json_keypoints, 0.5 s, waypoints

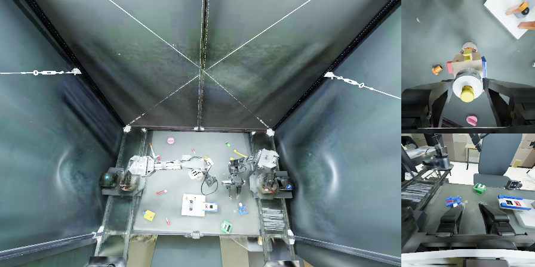R -88 -238 89, -96 -4 -28, -6 100 6, 35. L 48 -4 221, 6 2 -100, -60 80 -2, 41. Camera -196 16 1252, 43 -2 -90, 1 -100 3
{"right": {"points": [26.9, -233.2, 121.8, -86.7, -265.3, 86.9, -89.9, -210.8, 90.2]}, "left": {"points": [39.9, -6.1, 340.8, 29.4, 20.3, 220.4, 65.9, -28.0, 221.8]}}

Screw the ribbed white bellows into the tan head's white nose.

{"right": {"points": [24.8, -241.6, 94.2, -80.9, -295.7, 62.3, -94.0, -243.7, 62.7]}, "left": {"points": [39.1, -8.1, 340.3, 26.7, 9.6, 219.8, 64.5, -21.3, 221.2]}}
